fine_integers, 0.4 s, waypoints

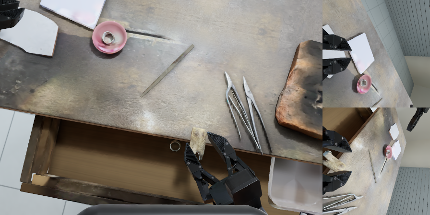R 240 -66 85, 70 45 -55, 54 -84 0, 45. L 488 360 117, 54 -57 -61, -72 -69 0, 16. Camera 157 8 821, 20 2 -98, 10 -100 0
23992,-6609,8505,-24514,-7233,-13210,4497,48814,36034,11686,23442,-9998,11443,1623

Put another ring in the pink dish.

20207,-8992,5505,-25093,-6726,-13073,4542,48851,35979,11734,23464,-9993,11442,1759
